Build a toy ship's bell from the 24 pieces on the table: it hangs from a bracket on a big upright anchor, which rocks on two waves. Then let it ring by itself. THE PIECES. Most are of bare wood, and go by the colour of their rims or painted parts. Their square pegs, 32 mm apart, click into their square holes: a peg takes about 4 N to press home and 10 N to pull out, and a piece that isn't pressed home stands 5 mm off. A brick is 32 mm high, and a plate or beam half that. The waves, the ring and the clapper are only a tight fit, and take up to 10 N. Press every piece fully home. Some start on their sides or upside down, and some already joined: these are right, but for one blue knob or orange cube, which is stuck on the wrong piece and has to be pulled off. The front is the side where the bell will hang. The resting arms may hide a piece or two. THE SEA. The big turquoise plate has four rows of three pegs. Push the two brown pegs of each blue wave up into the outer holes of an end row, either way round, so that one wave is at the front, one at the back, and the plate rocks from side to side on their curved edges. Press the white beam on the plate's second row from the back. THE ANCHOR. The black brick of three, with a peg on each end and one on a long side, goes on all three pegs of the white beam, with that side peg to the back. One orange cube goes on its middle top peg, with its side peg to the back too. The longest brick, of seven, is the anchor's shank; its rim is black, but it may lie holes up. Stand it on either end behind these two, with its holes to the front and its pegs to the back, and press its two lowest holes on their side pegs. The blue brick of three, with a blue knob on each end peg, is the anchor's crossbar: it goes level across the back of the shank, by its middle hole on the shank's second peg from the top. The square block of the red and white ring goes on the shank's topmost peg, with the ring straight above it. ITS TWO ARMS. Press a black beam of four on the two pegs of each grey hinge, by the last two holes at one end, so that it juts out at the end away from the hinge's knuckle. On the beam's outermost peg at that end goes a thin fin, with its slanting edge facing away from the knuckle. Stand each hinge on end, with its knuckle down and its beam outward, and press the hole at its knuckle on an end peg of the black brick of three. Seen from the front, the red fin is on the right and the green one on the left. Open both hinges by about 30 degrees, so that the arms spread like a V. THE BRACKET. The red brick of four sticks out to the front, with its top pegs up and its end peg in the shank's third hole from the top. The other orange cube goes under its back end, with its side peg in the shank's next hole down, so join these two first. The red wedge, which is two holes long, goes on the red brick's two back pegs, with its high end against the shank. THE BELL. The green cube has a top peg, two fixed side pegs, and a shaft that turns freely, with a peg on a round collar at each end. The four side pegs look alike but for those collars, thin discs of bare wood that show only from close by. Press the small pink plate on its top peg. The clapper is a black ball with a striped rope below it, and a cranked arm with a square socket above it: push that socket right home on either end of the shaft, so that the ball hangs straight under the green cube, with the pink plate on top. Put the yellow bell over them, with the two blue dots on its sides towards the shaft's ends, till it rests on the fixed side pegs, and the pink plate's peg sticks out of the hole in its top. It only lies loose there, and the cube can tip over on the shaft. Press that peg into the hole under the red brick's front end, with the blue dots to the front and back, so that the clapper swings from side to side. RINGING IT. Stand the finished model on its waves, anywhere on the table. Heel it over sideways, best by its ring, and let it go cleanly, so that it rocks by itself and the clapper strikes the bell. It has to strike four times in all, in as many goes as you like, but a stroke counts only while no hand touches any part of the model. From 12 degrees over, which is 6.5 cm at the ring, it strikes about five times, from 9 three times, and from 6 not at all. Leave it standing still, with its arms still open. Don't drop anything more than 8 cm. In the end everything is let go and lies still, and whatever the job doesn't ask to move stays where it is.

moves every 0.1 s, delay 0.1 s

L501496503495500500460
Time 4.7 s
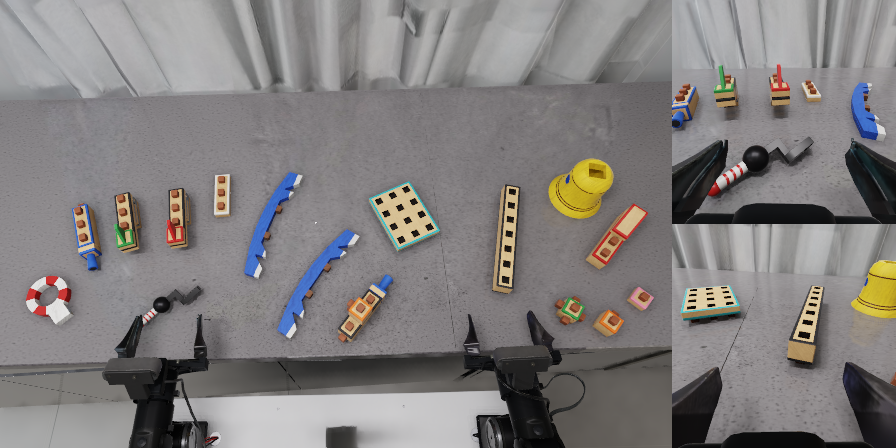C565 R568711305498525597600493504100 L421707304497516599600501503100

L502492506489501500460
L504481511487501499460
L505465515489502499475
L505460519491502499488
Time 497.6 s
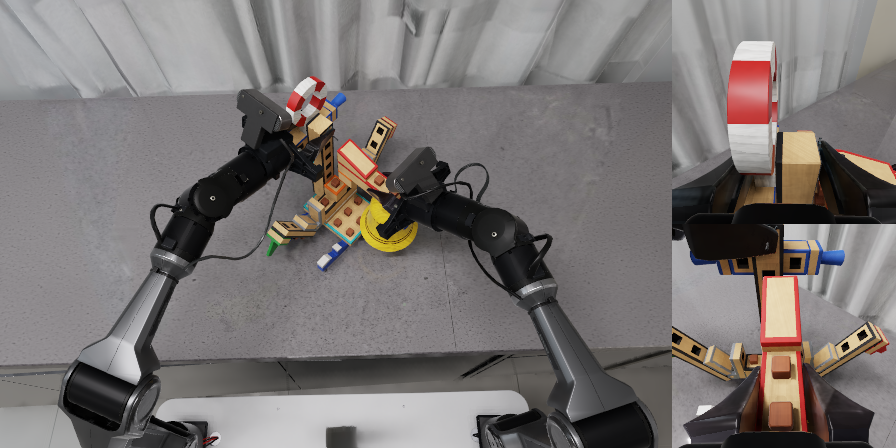C565 R512674351437548561568496573031 L490656370563526573576500435048

R493498489497497503490
R494498489497496503490
R494499489496496503490
R494499489497496502490
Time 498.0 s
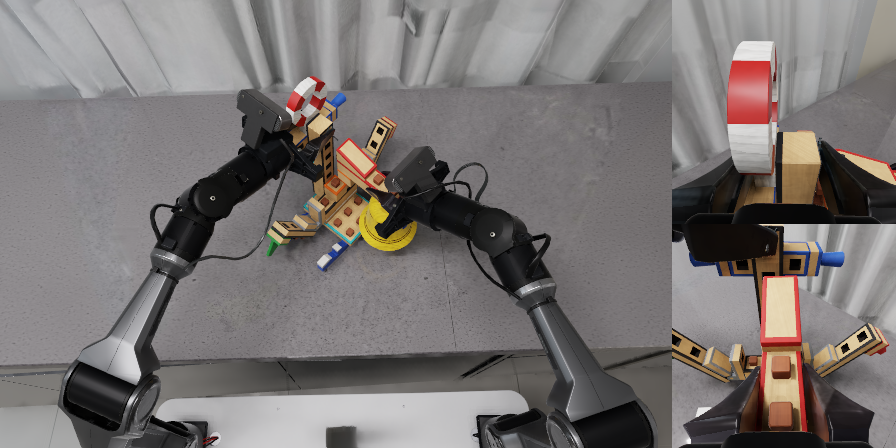C565 R512674351437548561568496573031 L490656370563526573576500435048

R496499491498497502490
R498498495
R499497497
R500499498
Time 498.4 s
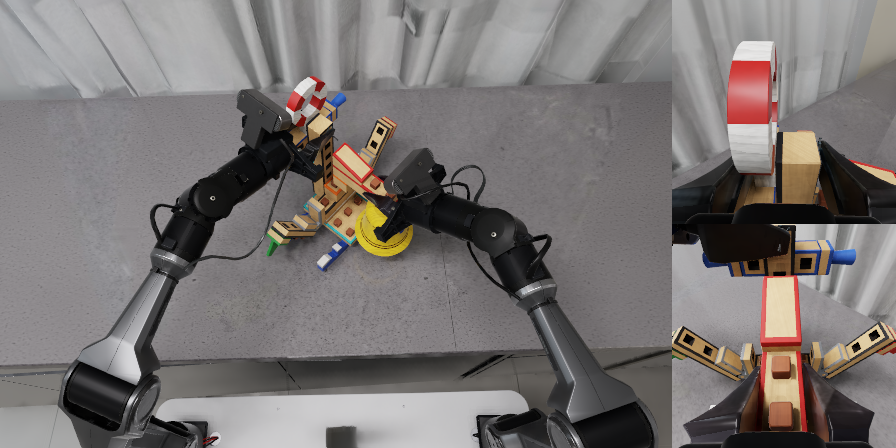C565 R510673349434548558566499575031 L490656370563526573576500435048

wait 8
R498500502
R496499504
R495499506
R494499506
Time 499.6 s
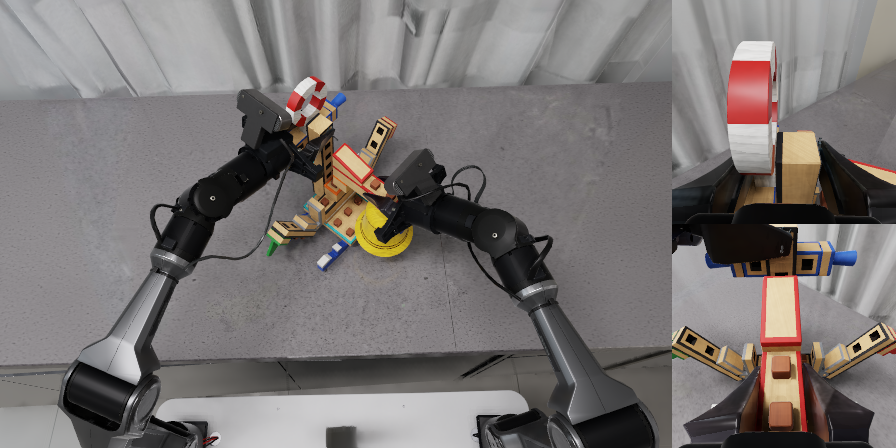C565 R510673349434548558566499576031 L490656370563526573576500435048

R495500506
R496501505
R497500505
R498500505
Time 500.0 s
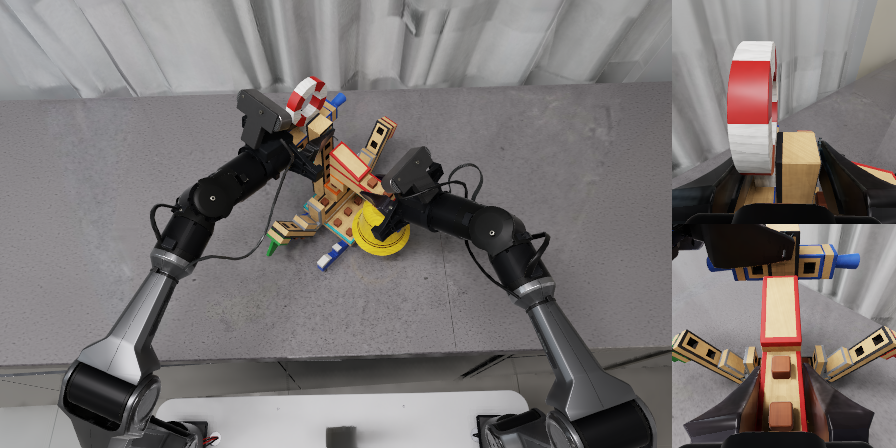C565 R509673349433547558565499576031 L490656370563526573576500435048

R499500505
R498500504
R498501504
R498500505
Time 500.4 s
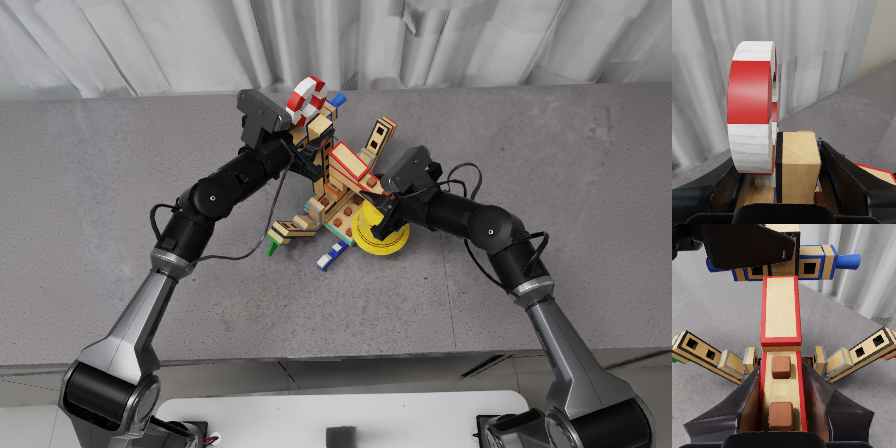C565 R509673349433548557565499576031 L490656370563526573576500435048

R498500505
R498499505
R497499504
R498498503
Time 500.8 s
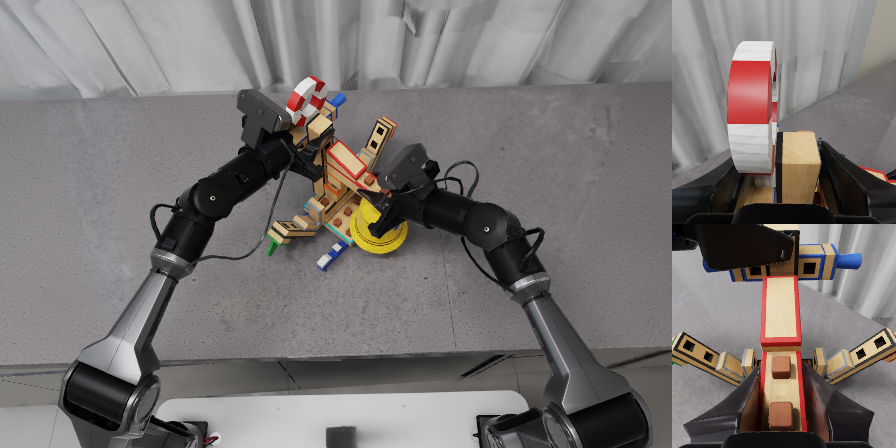C565 R508673351434548557565499576031 L490656370563526573576500435048

R499498502
R499498501
hold
hold
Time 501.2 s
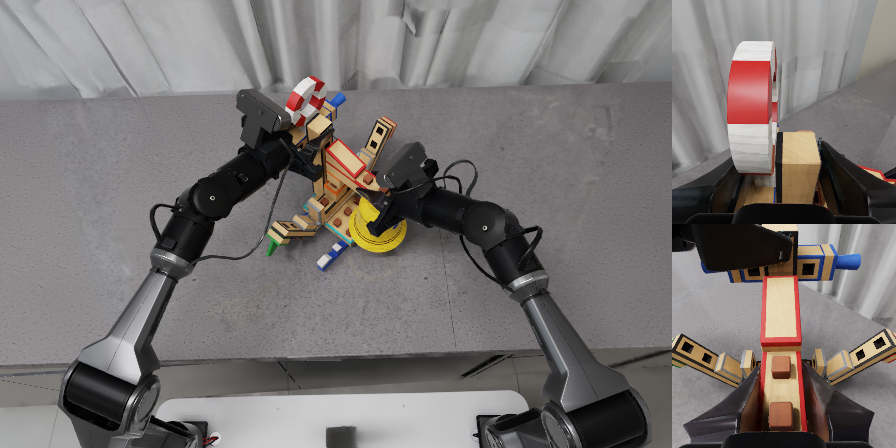C565 R507673351434548558566500576031 L490656370563526573576500435048

hold
hold
R497498503 L506501495499502500490
R494496504500500502490 L512502490498505500490
R492494507501501503490 L520504482496508500490
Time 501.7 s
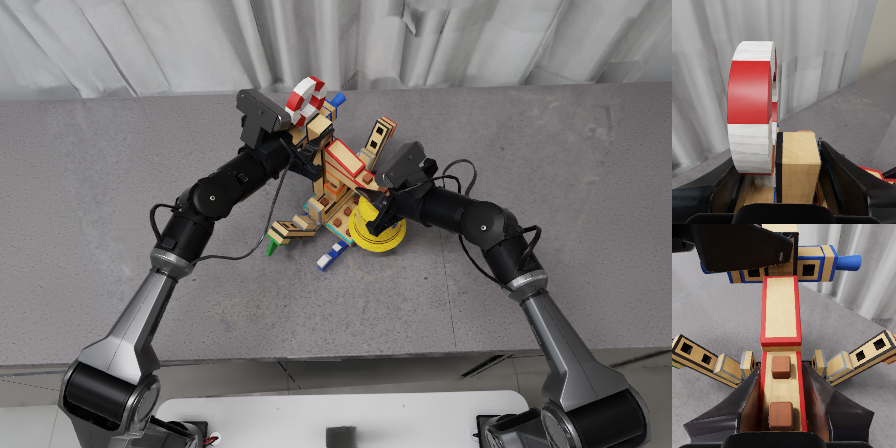C565 R507673352434548558566499576031 L490656370563526573576500435048

R491491508501501504490 L528506474495511500490
R491490510502502505490 L531507471494512499490
R492490510502503505490 L534508468493514499490
R494491509502503504490 L534509469492513499490
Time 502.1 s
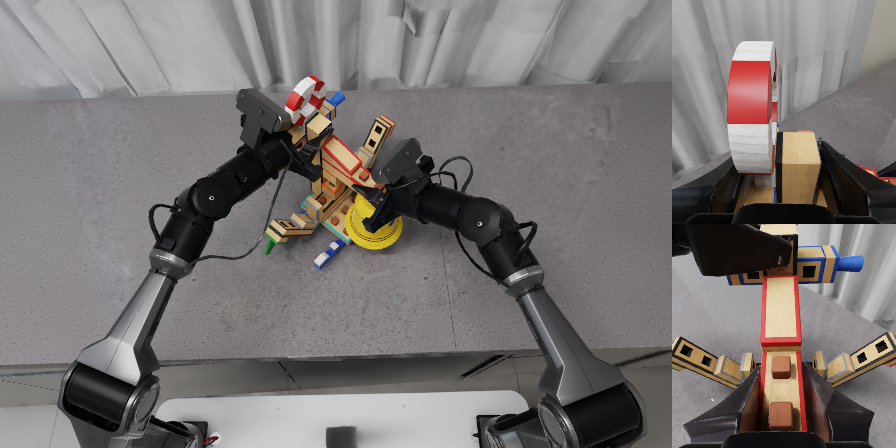C565 R506673352434548557565500576031 L490656370563526573576503435048

R495491508502503504490 L534510470492513498490
R495491508501503504490 L534510470491513498490
R496492507501503504490 L534510470491513498490
R498494506501502503490 L527509476493510498490
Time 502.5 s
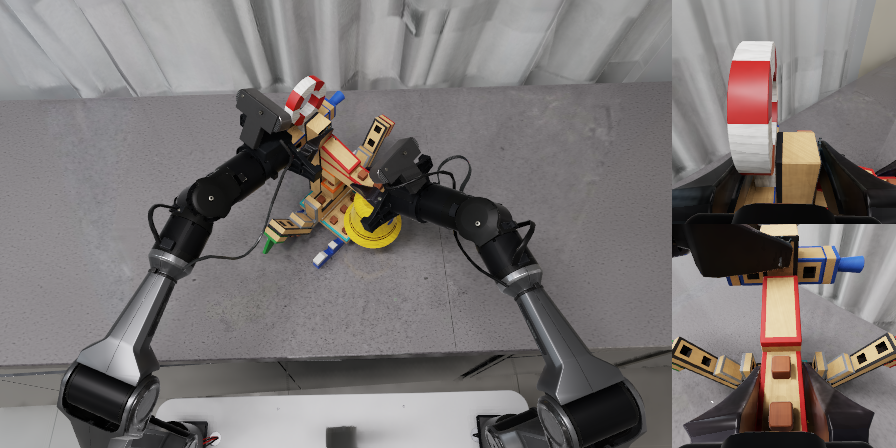C565 R505673353434548558565499576031 L490656370563526574575504434048

R499496504501502503490 L521507482494507498490
R500497503500501502490 L518507486495506498490
R501498503 L515506489495505498490
R501499502500501501490 L512505491496504498490
R500499501 L510505493496503498490
R501500501 L509504494497502498490
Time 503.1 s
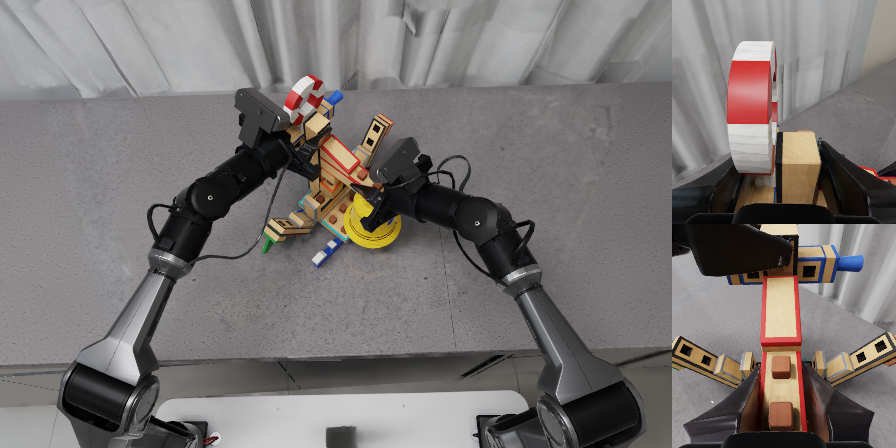C565 R505673353434548558565499576031 L489656370562526574576503435048

R502501500500500500490 L508504495497502498490
R502501500 L506503497497501498490
R503502500 L504503498498500498490
R503502500499500499490 L504503498498500498490
R503502500 L505503498
